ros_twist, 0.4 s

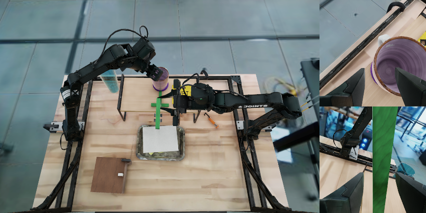R 55 -1 310, 13 96 -23, 92 -3 38, 35. L 250 39 281, 41 -42 -81, -69 -72 3, 34. Camera -300 -7 1038, 42 1 -91, 0 -100 -1

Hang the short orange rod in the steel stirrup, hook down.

right_twist: {linear: {x: -0.005, y: -0.035, z: 0.009}, angular: {x: 0.00, y: 0.00, z: 0.00}}
right_gripper: {position: 0.036}
left_twist: {linear: {x: 0.000, y: 0.000, z: 0.000}, angular: {x: 0.00, y: 0.00, z: 0.00}}
left_gripper: {position: 0.035}
